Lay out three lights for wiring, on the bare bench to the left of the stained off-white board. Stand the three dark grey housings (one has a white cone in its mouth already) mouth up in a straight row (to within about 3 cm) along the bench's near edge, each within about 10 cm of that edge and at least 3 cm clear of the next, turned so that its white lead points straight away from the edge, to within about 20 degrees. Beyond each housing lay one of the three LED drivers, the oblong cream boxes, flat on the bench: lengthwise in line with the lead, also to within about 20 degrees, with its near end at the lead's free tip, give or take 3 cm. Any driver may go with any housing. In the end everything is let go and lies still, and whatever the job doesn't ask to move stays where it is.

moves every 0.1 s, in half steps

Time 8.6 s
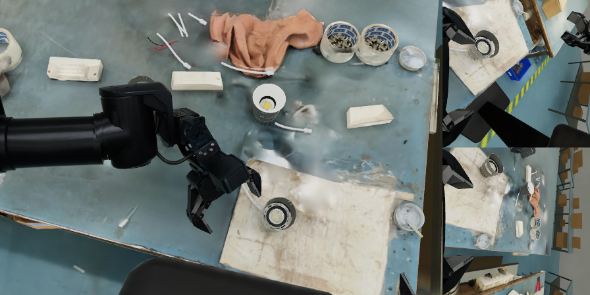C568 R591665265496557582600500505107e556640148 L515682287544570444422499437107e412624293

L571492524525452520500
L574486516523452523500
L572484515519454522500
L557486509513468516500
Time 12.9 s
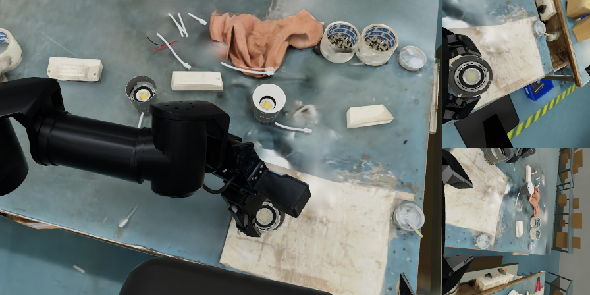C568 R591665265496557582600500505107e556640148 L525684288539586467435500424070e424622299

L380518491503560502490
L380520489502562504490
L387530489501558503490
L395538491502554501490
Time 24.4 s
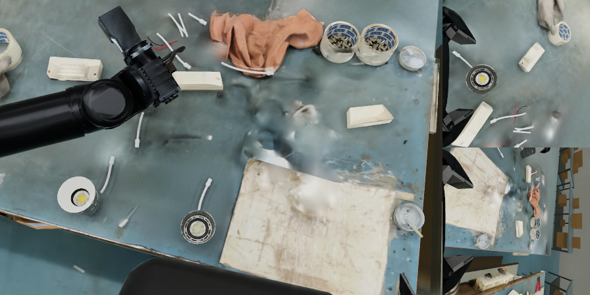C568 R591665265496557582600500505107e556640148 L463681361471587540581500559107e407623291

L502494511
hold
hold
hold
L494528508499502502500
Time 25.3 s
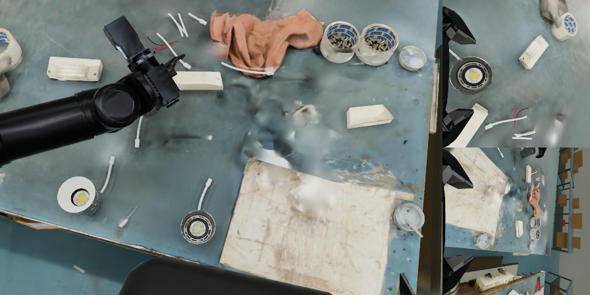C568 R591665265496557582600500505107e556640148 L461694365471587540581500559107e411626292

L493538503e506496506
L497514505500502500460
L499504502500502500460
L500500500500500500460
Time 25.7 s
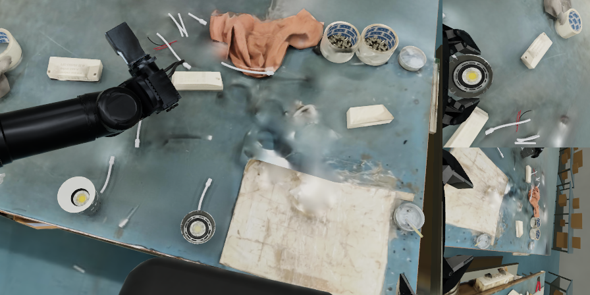C568 R591665265496557582600500505107e556640148 L461697365471587540581500558075e411625292

L497500501500500500460
L497500501500500500460
L497500501500500500460
L497500501500500500460
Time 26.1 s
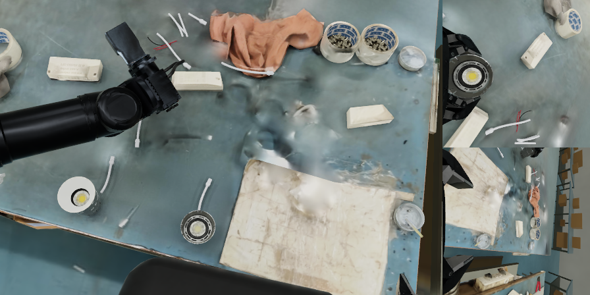C568 R591665265496557582600500505107e556640148 L461697365471587540581500558071e411625292

L499474502
L500450500
L501432506
L501432506
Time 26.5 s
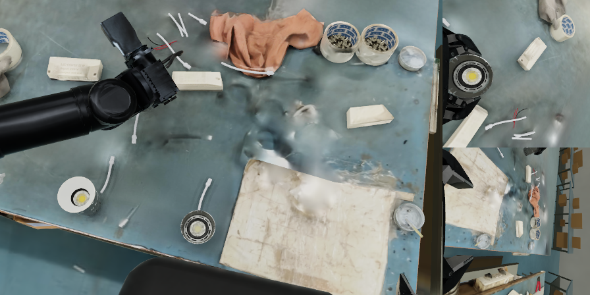C568 R591665265496557582600500505107e556640148 L460689364470587540581501558071e409622293

L501458506
L502482504
hold
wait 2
L501498488500518500490
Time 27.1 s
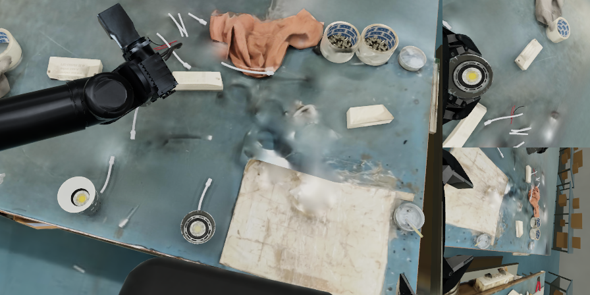C568 R591665265496557582600500505107e556640148 L461685364472587541583500556071e407620292

L502498475500534500490
L501500455500556500490
L503500442500574500490
L498500436499580502490
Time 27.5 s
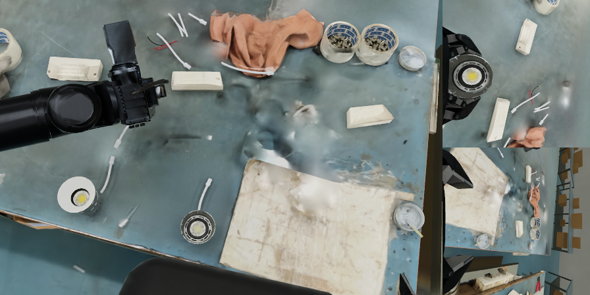C568 R591665265496557582600500505107e556640148 L462686355493587549599500515071e395615287

L498498438502580501490
L498496438502580501490
L498498436499580502490
L499498437500580500490
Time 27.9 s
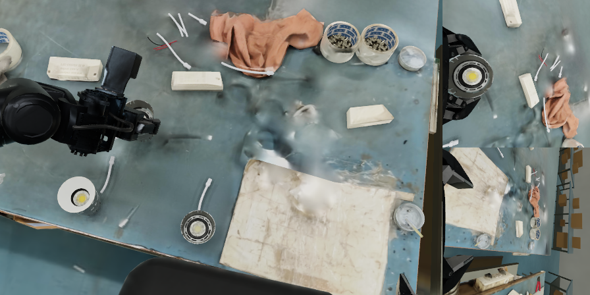C568 R591665265496557582600500505107e556640148 L463686341523587544589499455071e385607279

L501498438502580501490
L500498435502580501490
L503498435500580500490e477492473
L500498435499578502490e480496472
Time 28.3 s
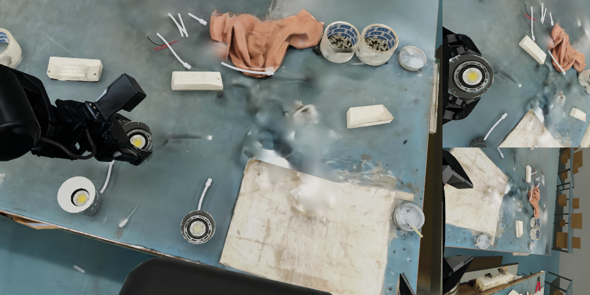C568 R591665265496557582600500505107e556640148 L464686328544587524548500412071e380603274

L503502432500578500490
L504502430500580500490
L502504426497580501490
L503504427498580499490
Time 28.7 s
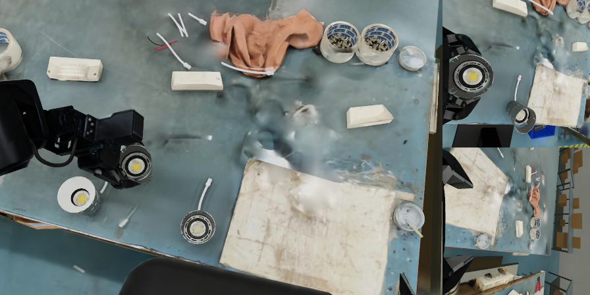C568 R591665265496557582600500505107e556640148 L465686314550587495490500401071e378603270

L501504431500580500490
L500508432499580502490
L502510433500582500490
L505518436498578499490
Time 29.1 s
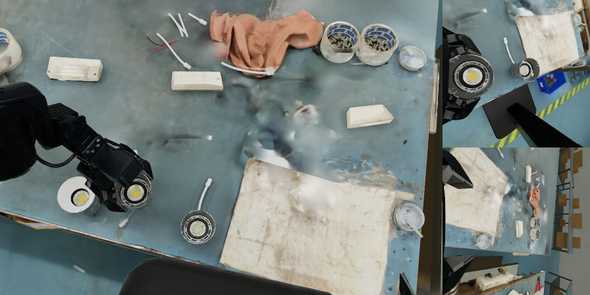C568 R591665265496557582600500505107e556640148 L464687301540587471441500419071e378604272

L503526442498574499490
L504538459500552500490e526540522
L504546473499530502490e522540515
L502540482497512501490
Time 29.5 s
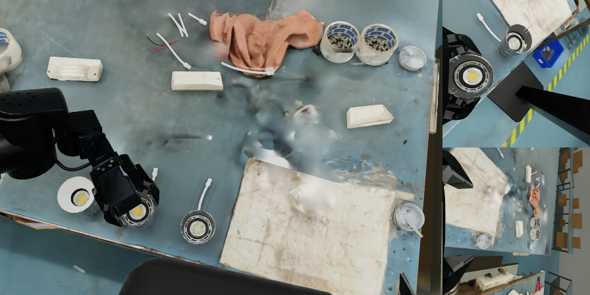C568 R591665265496557582600500505107e556640148 L465693293526587459415500448071e383610276

L503530492
L501516498498500499537
L502506497498500499537
L502502497498500499532
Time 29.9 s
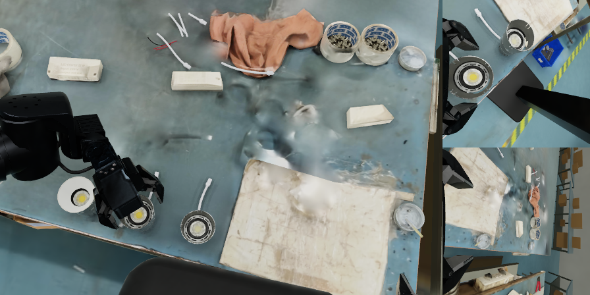C568 R591665265496557582600500505107e556640148 L465697292525587458414500449098e384612277

L501502496500500500514
hold
hold
hold
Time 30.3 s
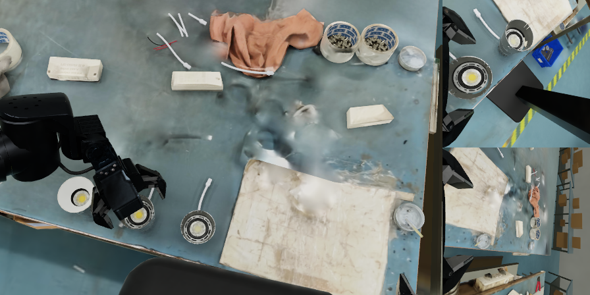C568 R591665265496557582600500505107e556640148 L465697292525587458414500449107e384612277

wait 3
L500480500
L500458500
L512442532502492497500
L519440561503482495500
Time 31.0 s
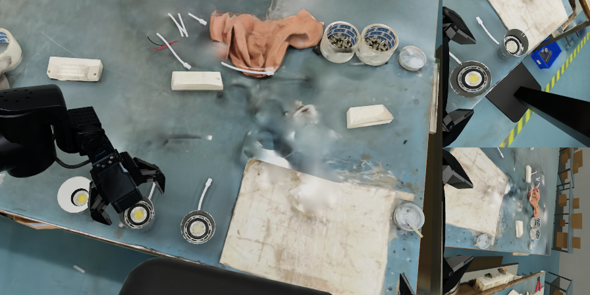C568 R591665265496557582600500505107e556640148 L466689295528586458416501445107e383610277

L529458600506470494500
L537476624507462493500
L543490633508460491471
L543496633510460492471
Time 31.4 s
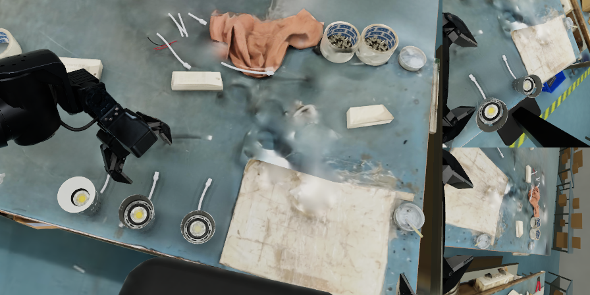C568 R591665265496557582600500505107e556640148 L473685319542587472434507425092e388611281

L542500630509460494477e544532532
L544502631509460494494e548536533
L545506630510460492500
L545506627509460494500
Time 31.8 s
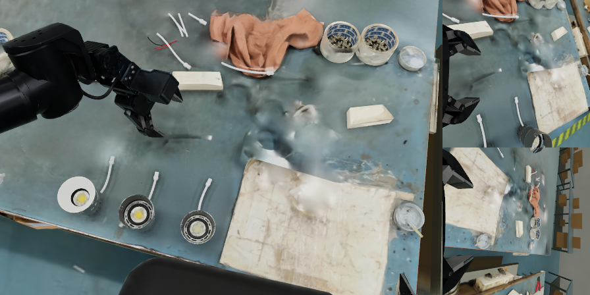C568 R591665265496557582600500505107e556640148 L480686343550586490456515411078e396616287

L543504626509460494500
L545500630511460495500
L542500623509462497500
L542498613509464497500
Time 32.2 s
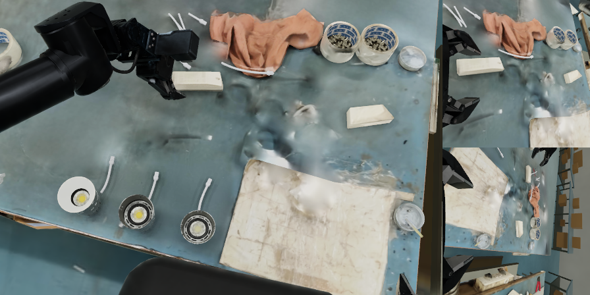C568 R591665265496557582600500505107e556640148 L488688371551585513487523404078e412620295

L533498587507472497500
L525498563506480499500e558512515
L512498532503490499500e532510507
L510498507
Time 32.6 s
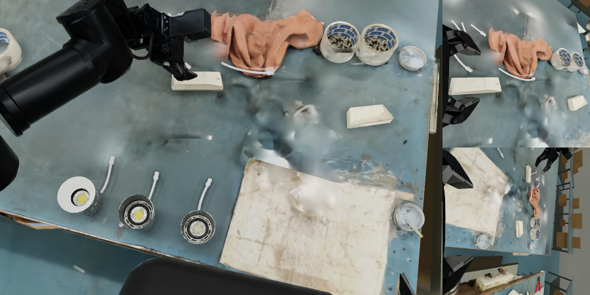C568 R591665265496557582600500505107e556640148 L492688382550584522498526403078e422621299

hold
L506498499
L506498499
L506498499
